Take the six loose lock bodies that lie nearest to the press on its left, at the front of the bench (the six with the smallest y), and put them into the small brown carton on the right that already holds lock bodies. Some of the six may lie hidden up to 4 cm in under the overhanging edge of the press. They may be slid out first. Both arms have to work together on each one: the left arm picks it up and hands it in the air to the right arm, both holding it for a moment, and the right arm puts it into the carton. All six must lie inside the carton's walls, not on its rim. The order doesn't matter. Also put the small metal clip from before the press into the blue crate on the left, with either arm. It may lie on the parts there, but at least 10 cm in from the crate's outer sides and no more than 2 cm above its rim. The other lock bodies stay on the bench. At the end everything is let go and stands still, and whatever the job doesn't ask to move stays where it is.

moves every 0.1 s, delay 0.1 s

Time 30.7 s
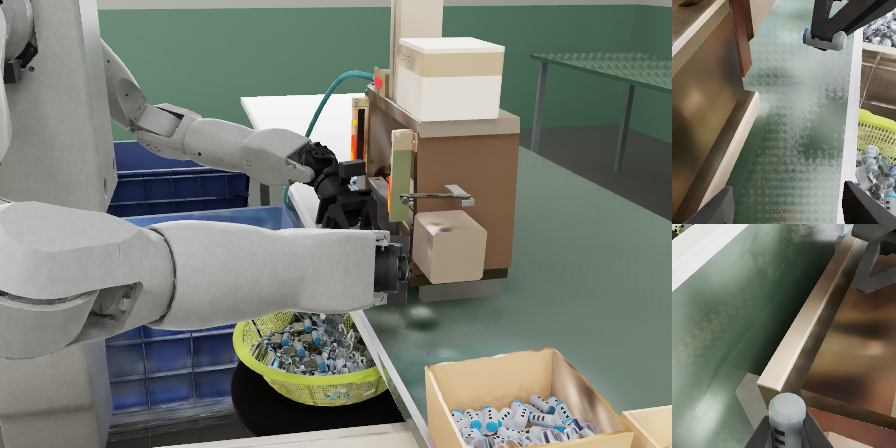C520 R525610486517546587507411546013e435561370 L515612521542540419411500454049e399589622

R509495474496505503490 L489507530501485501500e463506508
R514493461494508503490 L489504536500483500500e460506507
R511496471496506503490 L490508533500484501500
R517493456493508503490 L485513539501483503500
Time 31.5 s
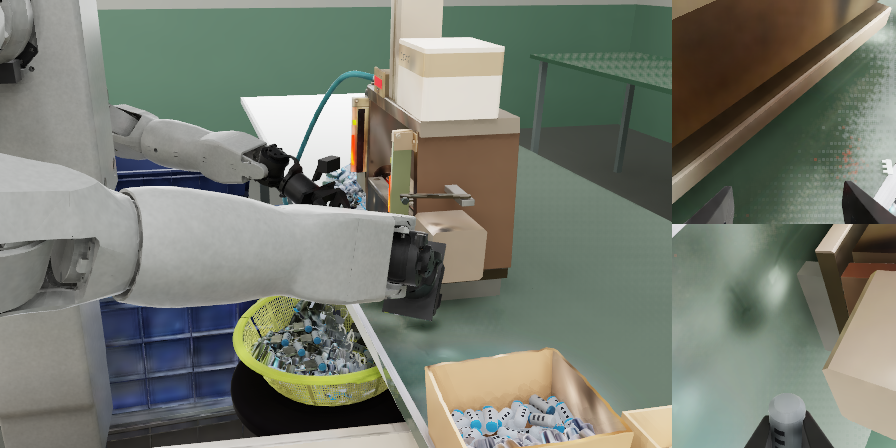C520 R535607461526561575523421556013e432548362 L509616549574542447442499418049e373590628

R513494470496506503490 L490507534501485501500e471504497
R518494459494508503490 L486512539500481502500e466508491
R523495444491512505490 L488515552500474502500
R527497430489514506490 L493517542500479502500
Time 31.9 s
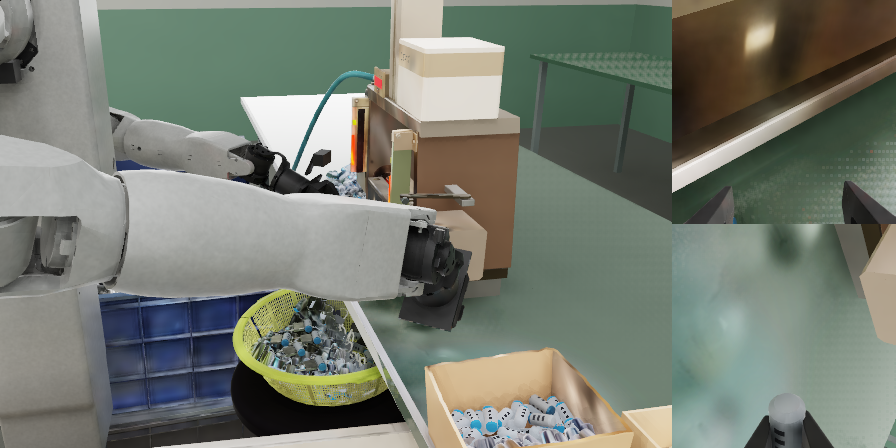C520 R541606446530569566534428560013e431544360 L507617568585543471467500405049e362591628

R530495426489515505490 L497518524500487501500
R529496431490514505490 L503512508500494500500
R527497437491513505490 L507508503
R521497452493510504490 L506504502
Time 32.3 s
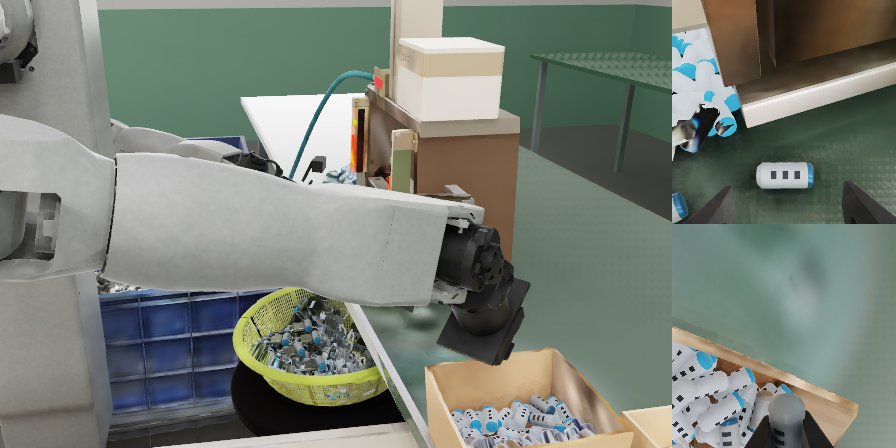C520 R551605417535581546551442563013e431540359 L506623576588545485483499401049e356594624

R516497466495508502490e505506504 L506500502
R508499486499504501490e503508504 L504499501
R502505499 L502499501
R494514501 L501499501
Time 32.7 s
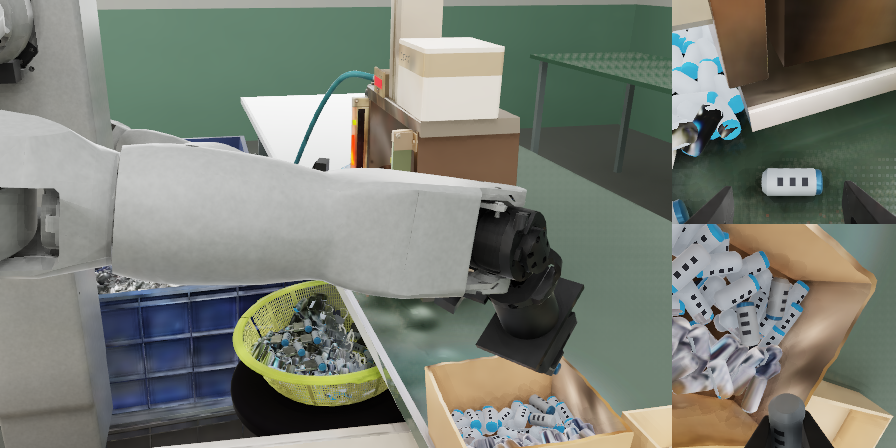C520 R559600404539584538558445560013e432540360 L507624577588545485484499401049e358595623

R496509501 L501499502
R498503501 L501499502
hold
hold
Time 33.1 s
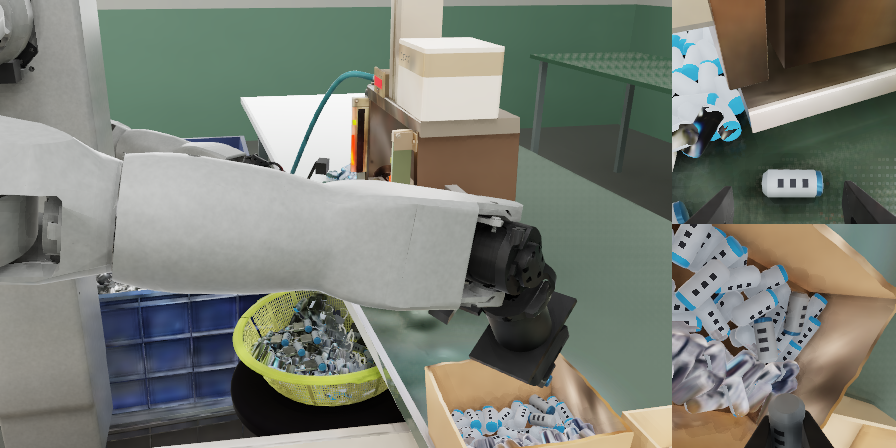C520 R558603404537585538559447561013e432541360 L507624577588545485484499401049e358595623

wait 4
R499506500 L502502499
R500509500 L504504499
R499522500 L509508497
R500531500 L512510495
R497535501 L511509495
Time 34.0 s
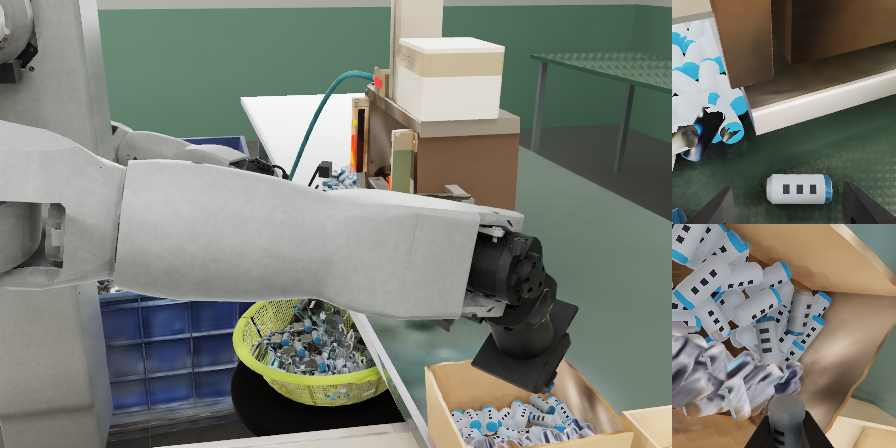C520 R558607404538584538559446560013e433543361 L510626577588545486484500401049e359596622

R497531502 L509506497
R499518502 L506503498
R500509500 L504502499
R501502500500500500521 L502500498499501500460
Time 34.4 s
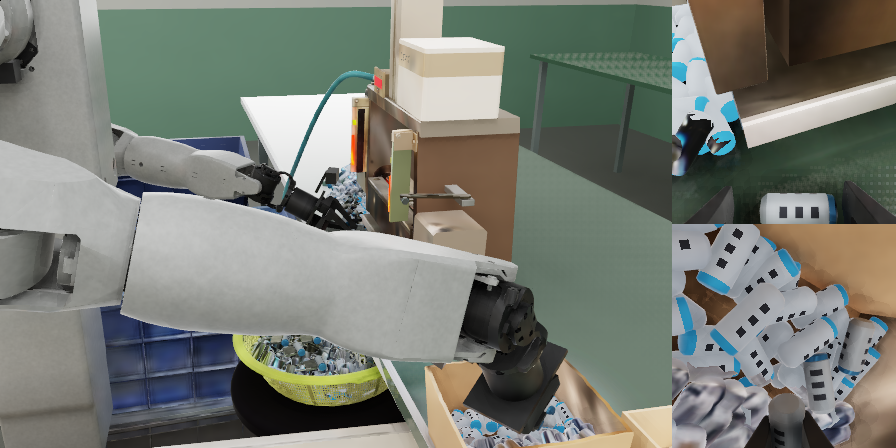C520 R557618405536585538559447561013e433547362 L513629576588545486485500401049e362597620

R501501499500500500521 L501500498499501500460
R501500499500500500517 L500500499500500500464
R500499500 L500501499500500500468
R499487499 L499500498500500500468
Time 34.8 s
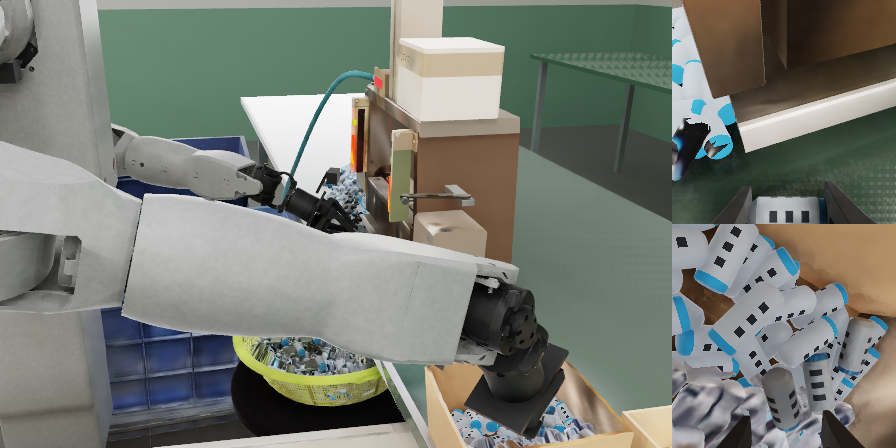C520 R557618404537585539559447561032e433547362 L513629576588544485484500401032e362598620

R498475499 L499499499500500500468
R497466502 L492492500
R499457501500499498500 L485485501
R492468517504495496500 L479478495500503500490
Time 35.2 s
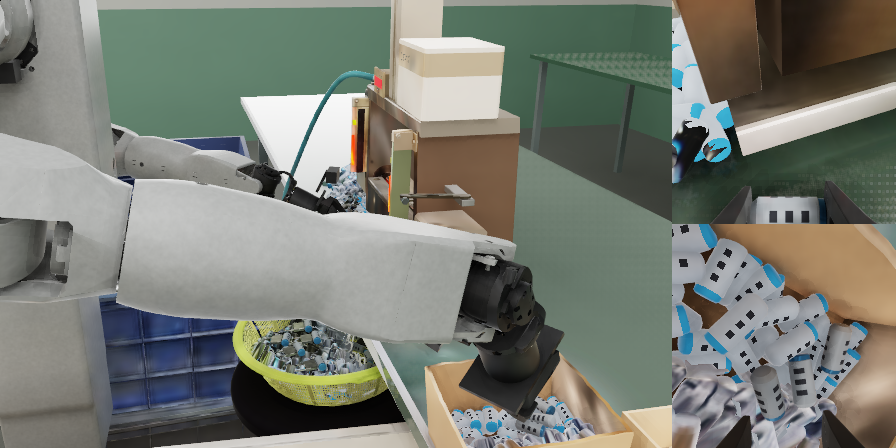C520 R555611406535585539559448561032e432544361 L512627575589543485484499401032e362597621

R484483535507492494500 L477479494500505501490
R473497553510488494500 L485485471500515501490
R465509561511485495500 L494489450500524500490
R463512566511483495500e491512500 L504490441501528499490
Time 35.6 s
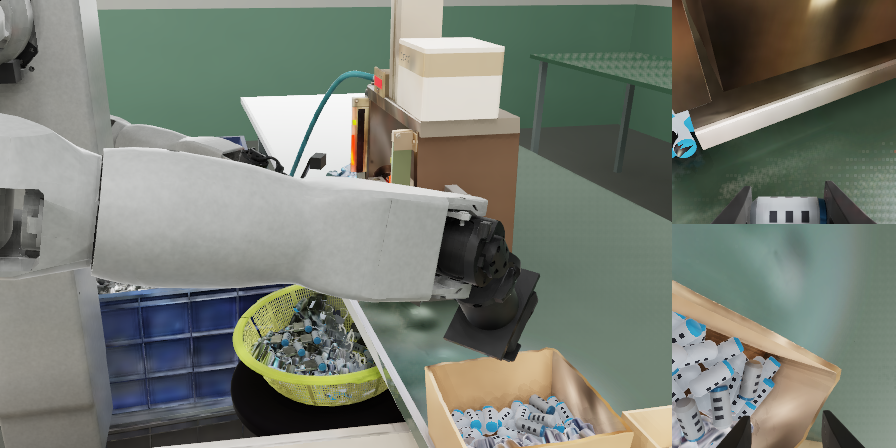C520 R550601420538576553546435561032e429540358 L505620567585544471469498405032e359593626

R477508538506491497500e495510501 L510488466501517498490e524502499
R477507542508491496500 L513488469501516498490e527504495
R484505529505493497500 L509493474500513499490
R479504540507490497500 L506498460499517500490
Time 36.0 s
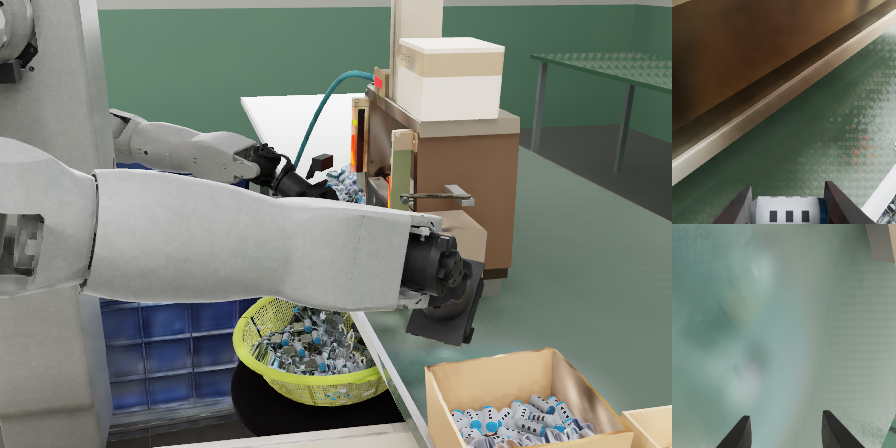C520 R541604439533567566533426559032e426543358 L507617550574543448443499418032e369592626

R486503529506493498500 L507495469500514499490
R479504541508491497500 L512492466500517498490
R486503529505494497500 L510491471500514498490
R479504542507490496500 L515489465500516498490
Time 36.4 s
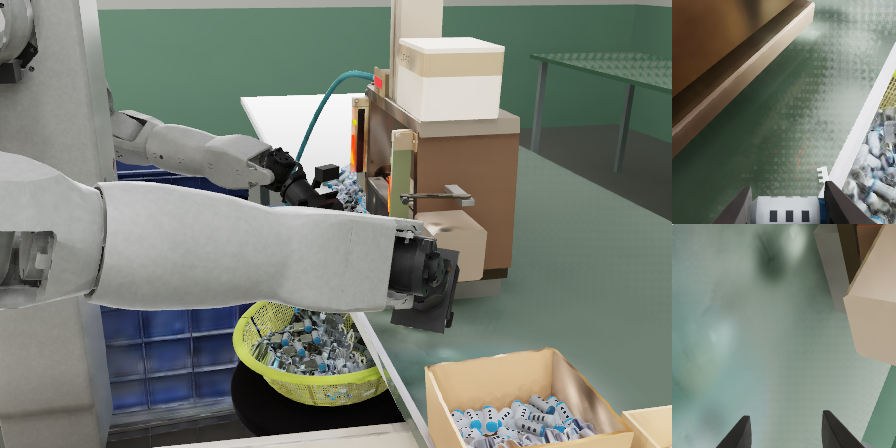C520 R535604451529560575522420555032e427547359 L507617535559543431425497434032e379593624

R485503529505493497500 L510492469500514499490
R479504542508491497500 L511492461499517498490
R484503529506493498500 L510492469499514498490
R479504542508491497500 L515490465500516498490
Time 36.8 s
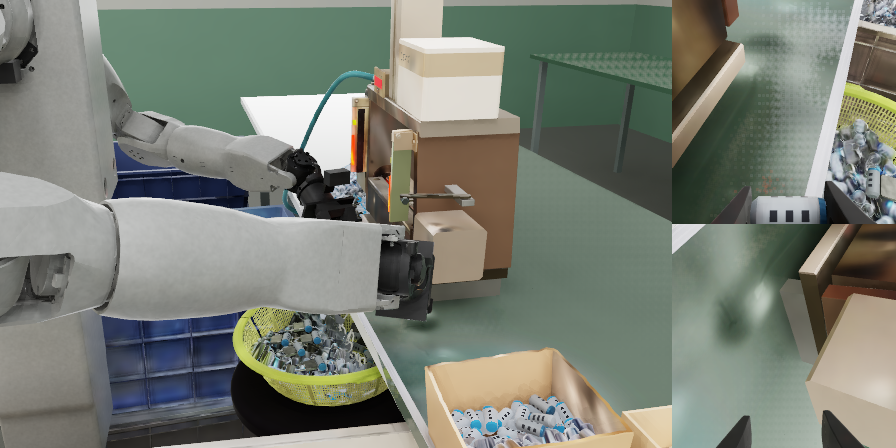C520 R529605465523551583512414550032e428552362 L509616521542542419412497453032e393593620

R473505557510487495500 L513492456500521499490
R471507565511486495500 L517490458499520498490e548498470
R473508565510488496500 L518487463499515497490e541499469
R484507545506493498500 L512490477499509498490
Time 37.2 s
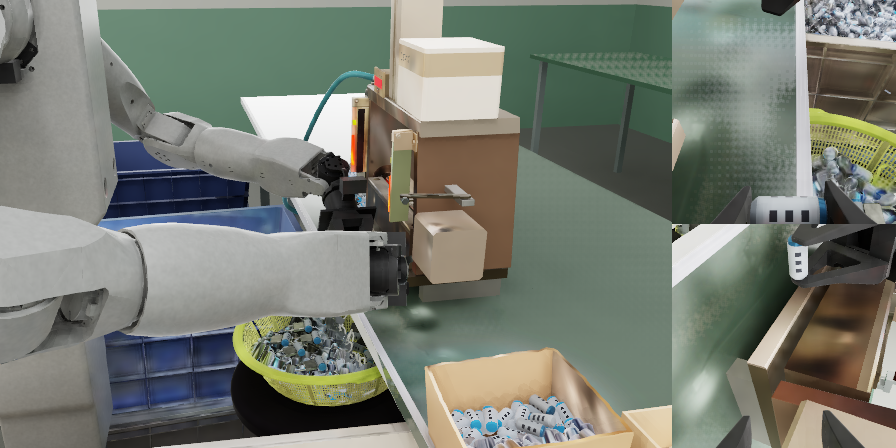C520 R521606482514541590499409541032e430561368 L512615508521542412403497476032e408592613

R493504529504497499500 L507494487499505499490
R499503516 L503499497
R502502508e507498503 L502503500
R502502504e507494500 L499502500
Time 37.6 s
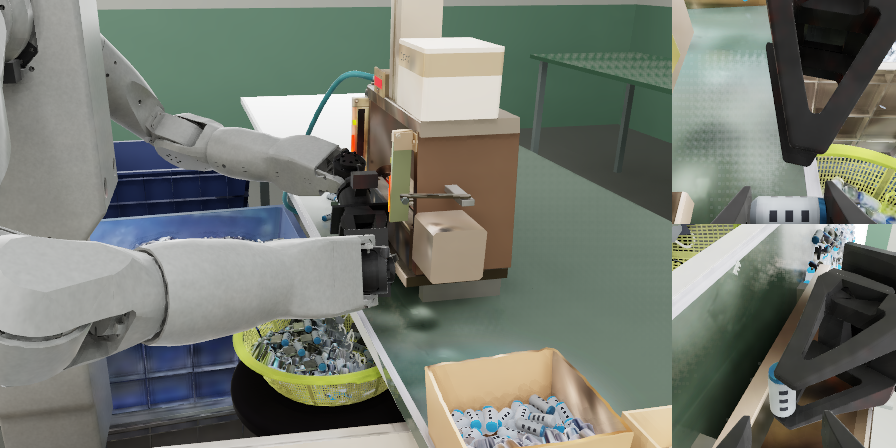C520 R515609498507534594495406535032e432569375 L516611501514540409401500484032e415591607

R503498501
R506493499
R505495498
R503498498
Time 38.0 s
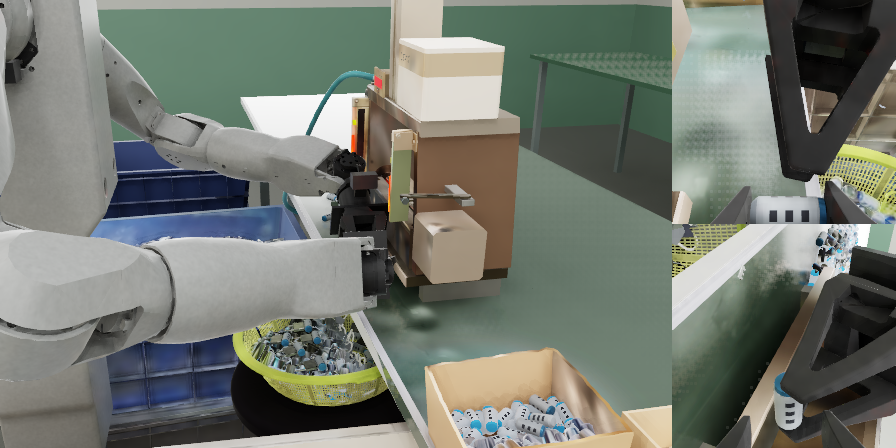C520 R515610499506535593495407535032e434569375 L516611501514540409401499484032e415591607

R502499499
R502498499
R502498499
hold
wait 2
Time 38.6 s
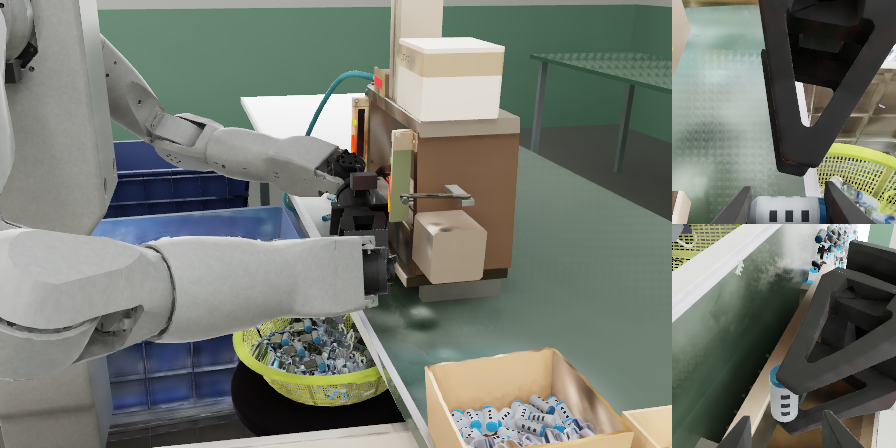C520 R516610499507535593495407535032e434568375 L516611501514540409401499484032e415591607

hold
R501501502
R501502505
R502504510
R503506514
R501505516
R499505515e509501507
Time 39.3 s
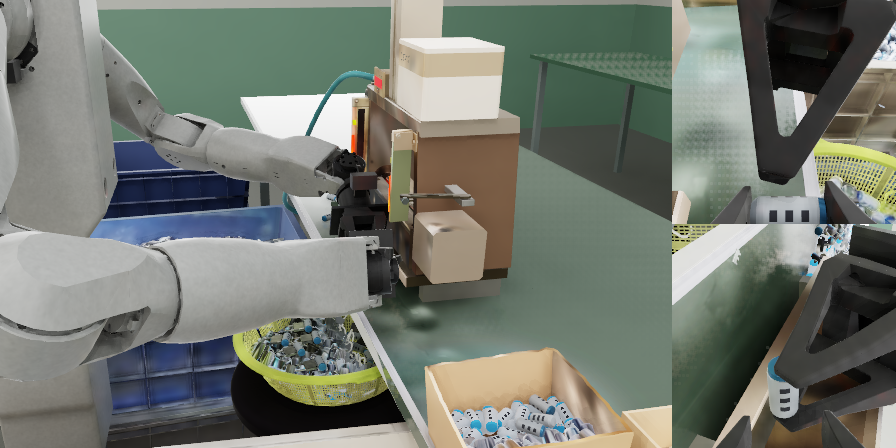C520 R518610501508534594495406535032e435569376 L516611501514540409401499484032e415591607

R499504509e508497503
R502499504
R503497502500500499468
R501499502500500500468
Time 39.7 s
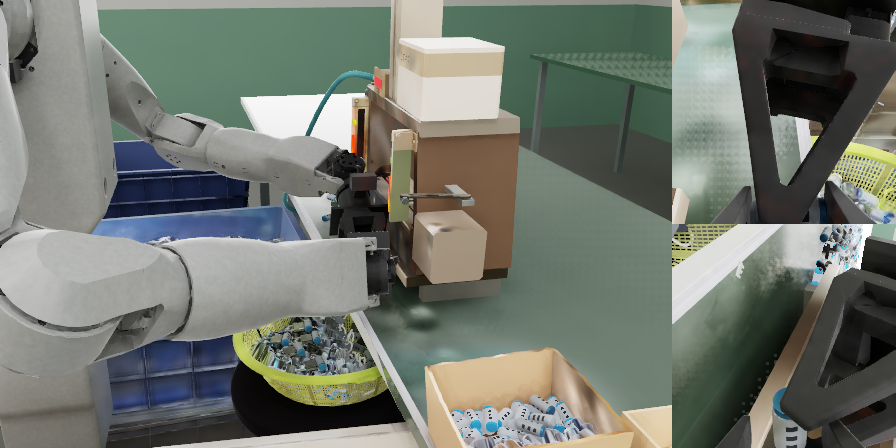C520 R517613504507535593495407536032e437570378 L516612501514540410401500485032e415591607

R499501501500500500482
R500501501500500500487
R500501501500500500487e504496499
R500501501500500500487e504496499
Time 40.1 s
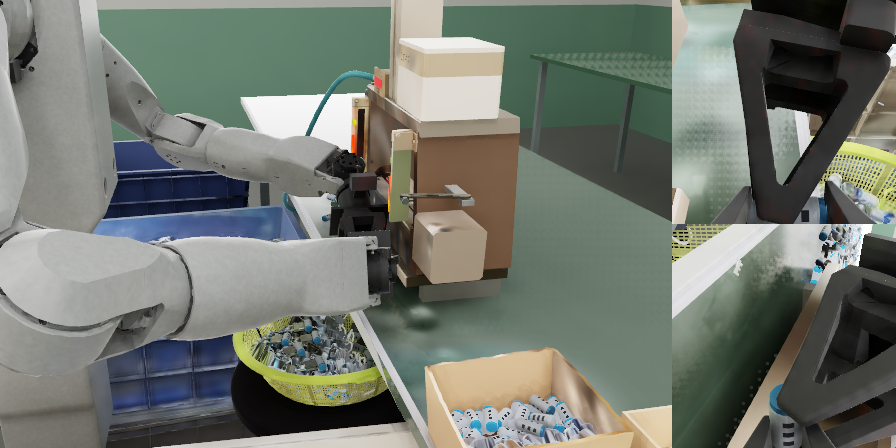C520 R517612504507535593495407536014e437570378 L516612501514540410401500485032e415591607

R501498500
hold
L501500500500500500519
R501500500 L500500500500500500519
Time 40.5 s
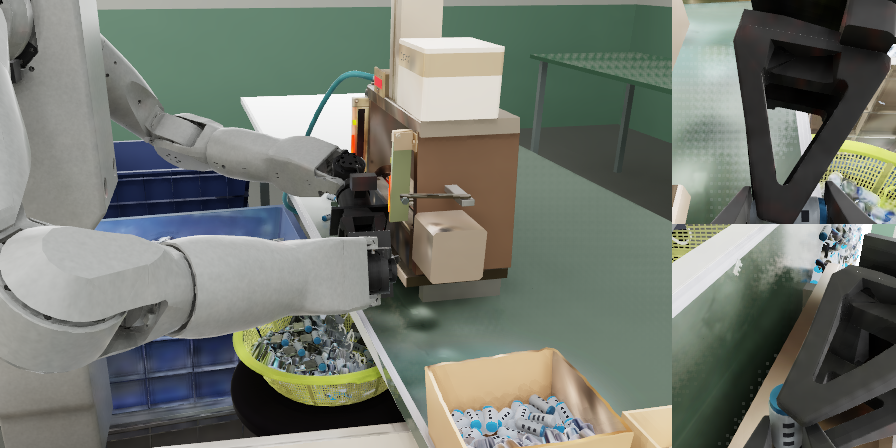C520 R517613504507535593495407536014e438569378 L516612501514541410401500485032e415591607

R503500493498502501490 L499500505501496501517
R505499486497503502490 L497501511501493501500
R513497468494506503490 L490504523501486503500
R519493454492509504490 L489507535501478505500
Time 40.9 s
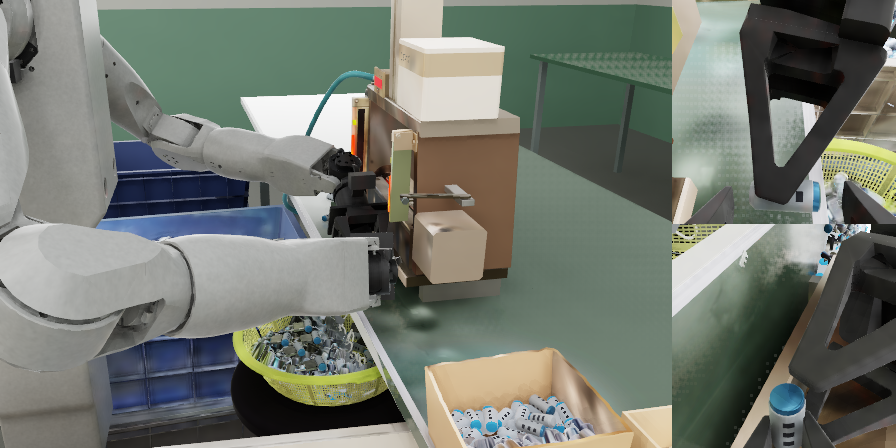C520 R519613501510538592499407538014e438567376 L516611503521541411403500477049e411592609

R527488439489513505490 L484510539501476506500
R518490459493508502490 L483512528501484505500
R518490457492508502490 L483510524500485505500
R509495475495505503490 L488506519500486504500
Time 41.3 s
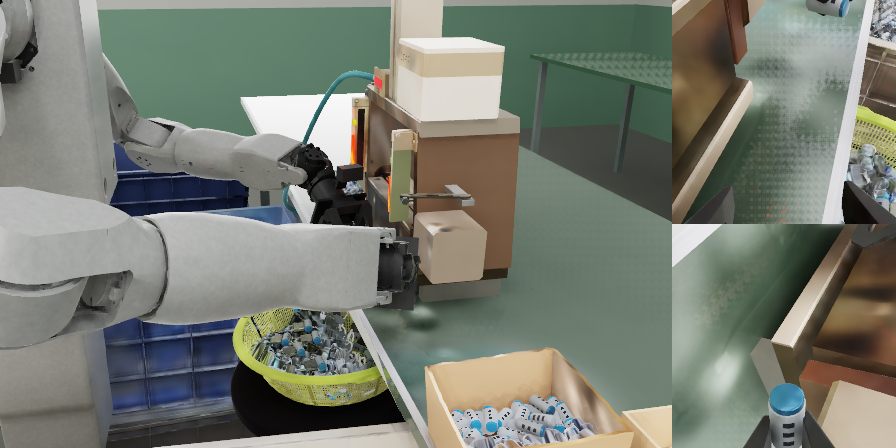C520 R527610483519548585509412547014e435558368 L514612517543543421413497451049e396595615

R514493462493508504490 L487501530500479503483
R522490444490512505490 L484506543502472505483
R529488429487515506490 L478510551501466507491e435521484
R533484426487516505490 L474514556501463509500e432524473
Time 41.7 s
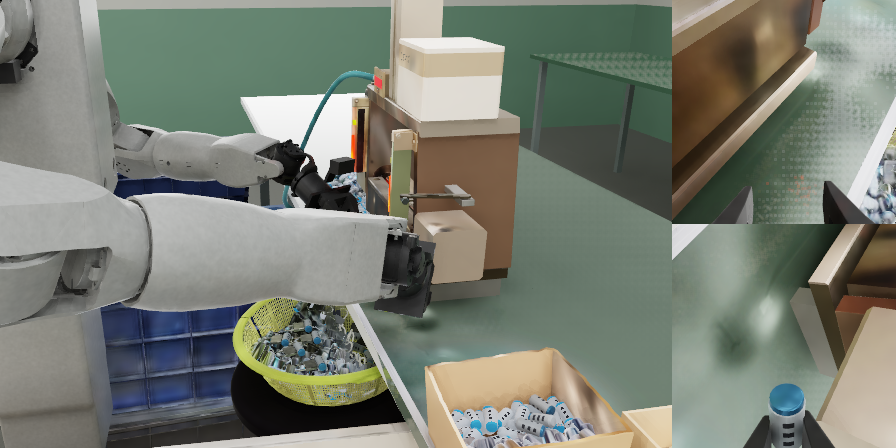C520 R533608466525560576524420556014e433550364 L512612530564546438433494426031e382600614

R532489428488515505490 L473513561501458509500e432526462
R529495431488514506490 L471511565501454509500e434528451
R529498431488515506490 L469511569501452509500e438528441
R529498433488515506490 L467512573501450510500e445528432
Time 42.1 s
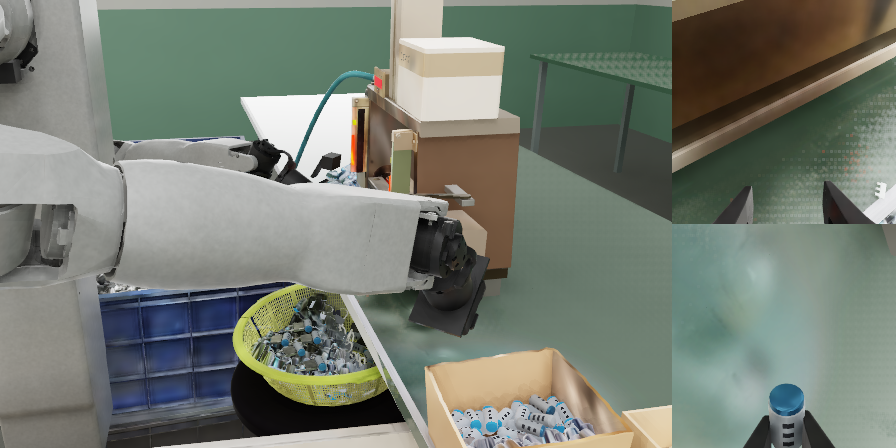C520 R545606437533575557543434562014e431542360 L508614547580551468467493406031e367606606

R525497444490513505490e504502503 L466513573500450510500e455526426
R523496452492511504490e505505504 L466513566499452510500e468524420
R513500473496506502490 L470512562499455509500e482521415
R501511490498502503490 L473510562500455508500e496518407
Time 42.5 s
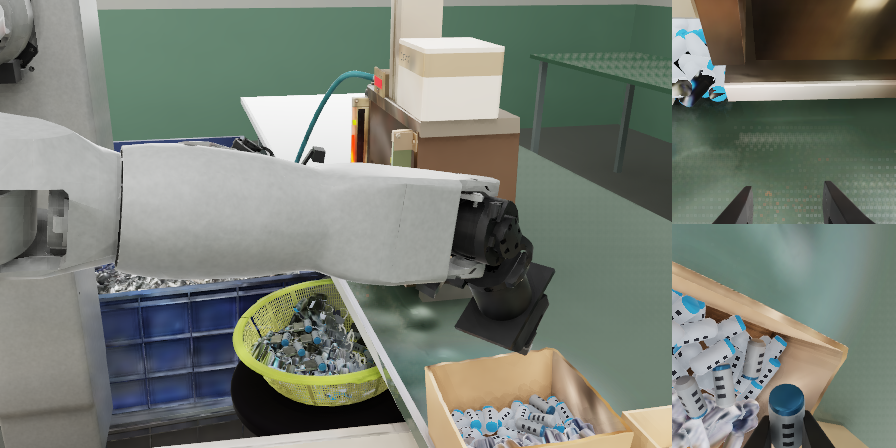C520 R556601414539583539557445561014e432541360 L500617570580558512518495402031e355613587

R498507500 L477510563500456507500e509514404
R499503501 L479513565500456507500e520510402
R499502501 L484517556500463507500e524506412
L488521548499469507500e527503424
